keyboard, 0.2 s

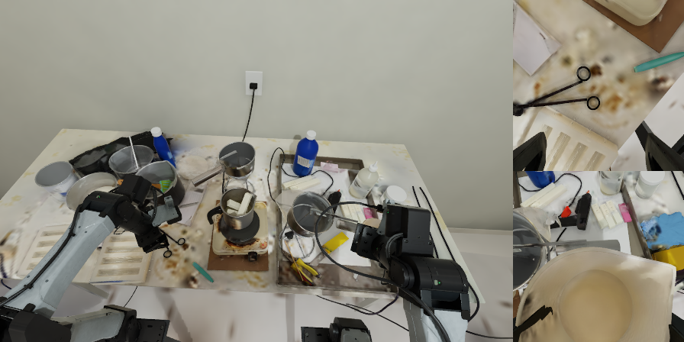R 304 555 249, 20 78 60, 95 -1 -31, 71. L -279 693 319, 21 96 16, 53 3 -85, 76. Camera 869, 2 77 64, 100 -2 0

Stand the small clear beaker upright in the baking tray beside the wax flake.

R> d45 f35 w3 i1 e6 l1 x41 L> d26 f32 s10 k1 e17 j3 x12
